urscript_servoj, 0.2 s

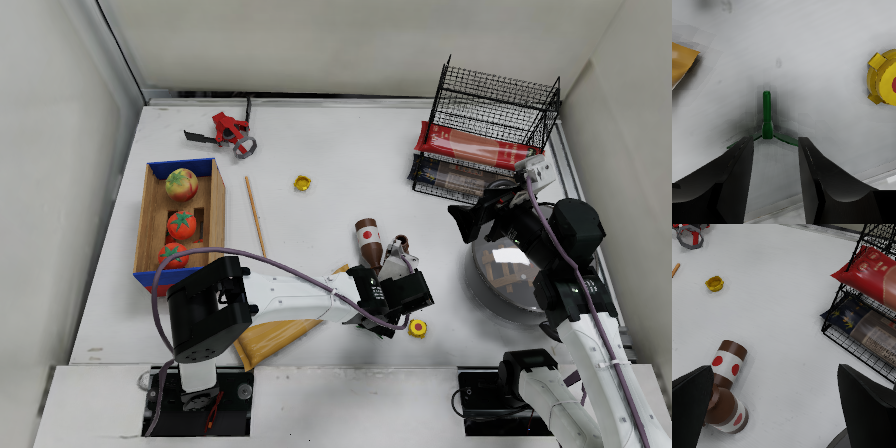R joints 6 41 38 -6 -25 2, 283 -204 260, 85 50 -16, 49 -87 -11, 80. L joints -74 104 70 -39 -18 -46, 131 -44 45, 37 -19 -91, -43 -90 2, 30. Camera -155 46 951, 49 -1 -87, 0 -100 1
servoj([0.0993, 0.7242, 0.6616, -0.1030, -0.4291, 0.0434]) # right
rq_move(22) # right
servoj([-1.2871, 1.8173, 1.2280, -0.6798, -0.3218, -0.7992]) # left
rq_move(167) # left

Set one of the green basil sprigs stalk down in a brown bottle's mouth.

rq_move(23) # right
servoj([-1.2753, 1.8417, 1.2022, -0.6296, -0.3279, -0.7898]) # left
rq_move(168) # left
